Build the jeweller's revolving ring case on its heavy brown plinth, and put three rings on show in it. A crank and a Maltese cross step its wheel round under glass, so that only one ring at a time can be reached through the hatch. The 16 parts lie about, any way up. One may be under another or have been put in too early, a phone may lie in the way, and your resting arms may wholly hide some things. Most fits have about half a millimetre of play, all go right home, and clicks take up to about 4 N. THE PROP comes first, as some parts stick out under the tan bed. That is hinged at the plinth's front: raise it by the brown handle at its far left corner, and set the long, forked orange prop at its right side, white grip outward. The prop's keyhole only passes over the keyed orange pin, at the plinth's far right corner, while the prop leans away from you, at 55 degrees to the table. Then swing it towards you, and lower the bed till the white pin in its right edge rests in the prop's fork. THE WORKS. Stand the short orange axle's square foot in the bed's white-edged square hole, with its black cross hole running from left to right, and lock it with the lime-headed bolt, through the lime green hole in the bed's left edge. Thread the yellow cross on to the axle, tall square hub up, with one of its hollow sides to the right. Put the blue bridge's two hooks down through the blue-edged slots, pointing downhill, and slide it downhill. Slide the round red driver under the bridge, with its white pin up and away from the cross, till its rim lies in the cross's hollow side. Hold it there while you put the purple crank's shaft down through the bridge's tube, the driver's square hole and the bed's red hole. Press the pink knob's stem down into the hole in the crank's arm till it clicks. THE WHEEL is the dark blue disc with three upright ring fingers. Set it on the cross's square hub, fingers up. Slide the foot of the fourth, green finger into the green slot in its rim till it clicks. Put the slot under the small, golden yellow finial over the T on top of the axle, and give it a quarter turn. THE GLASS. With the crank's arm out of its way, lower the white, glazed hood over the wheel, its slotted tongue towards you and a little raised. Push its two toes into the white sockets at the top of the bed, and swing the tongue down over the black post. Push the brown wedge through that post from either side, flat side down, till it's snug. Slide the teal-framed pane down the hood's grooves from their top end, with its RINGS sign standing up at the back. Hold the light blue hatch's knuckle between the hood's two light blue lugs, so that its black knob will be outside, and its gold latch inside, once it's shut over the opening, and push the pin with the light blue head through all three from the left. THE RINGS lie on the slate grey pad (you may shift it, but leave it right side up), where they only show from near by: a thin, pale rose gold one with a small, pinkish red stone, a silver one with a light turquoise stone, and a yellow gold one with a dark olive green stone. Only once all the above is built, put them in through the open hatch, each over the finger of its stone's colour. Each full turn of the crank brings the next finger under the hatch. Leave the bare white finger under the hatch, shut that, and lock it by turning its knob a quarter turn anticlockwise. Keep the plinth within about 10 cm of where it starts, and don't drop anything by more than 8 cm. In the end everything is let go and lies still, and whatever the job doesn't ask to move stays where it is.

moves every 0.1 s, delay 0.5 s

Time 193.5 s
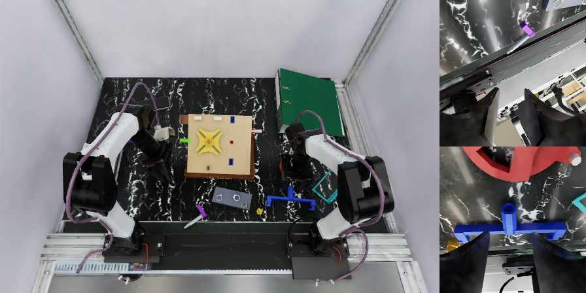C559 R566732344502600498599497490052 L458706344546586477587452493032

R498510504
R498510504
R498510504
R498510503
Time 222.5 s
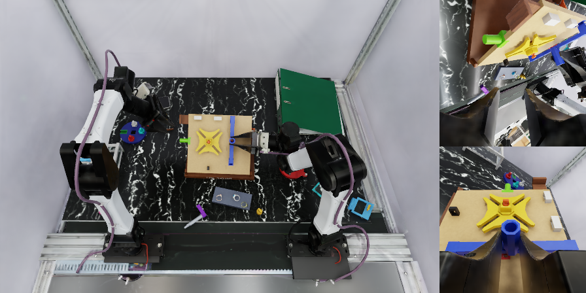C559 R510704378400497504505443582020 L457690385559578522573437525032

R500501502
hold
hold
hold
R500500501500500500514
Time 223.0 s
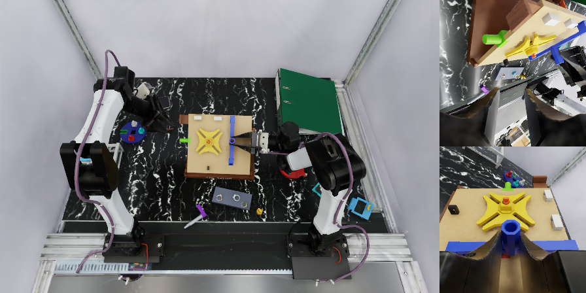C559 R510705378400498504505443582020 L457690385559578522573437525032

R500501501500500500506
R500500501500500500506
R499497500
R498493500503499501500
R498492500503499501500
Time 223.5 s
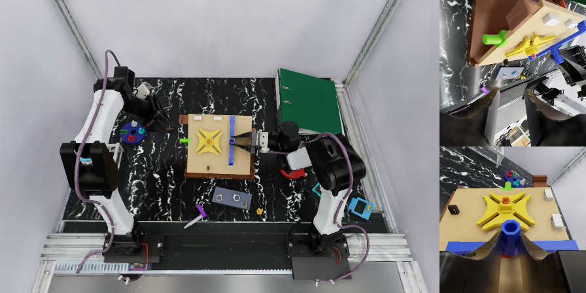C559 R510705378400498504505444583020 L457690385559578522573437525032

R498492500503499501500
R498494497503499501500
R498496495
R498497493
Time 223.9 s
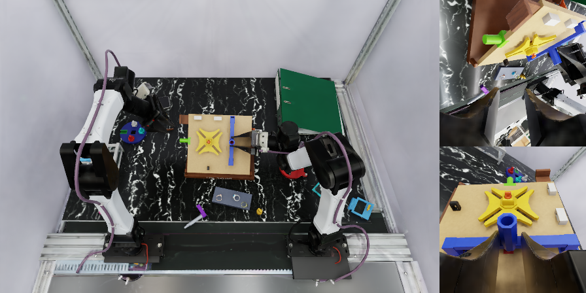C559 R510707379400499505505446584026 L457690385559578522573437525032

R497498491
R497499489
R497501488
R497501487
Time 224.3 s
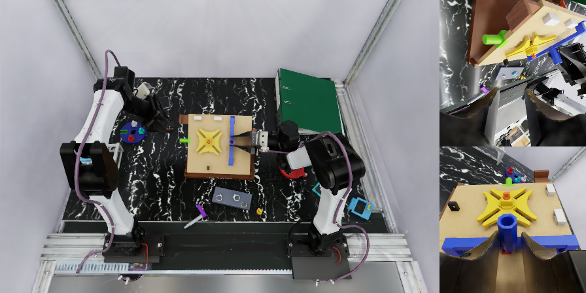C559 R510707379400499505505445584026 L457690385559578522573437525032

R497501487
R497500489
R496499490
R497498491
R497498491
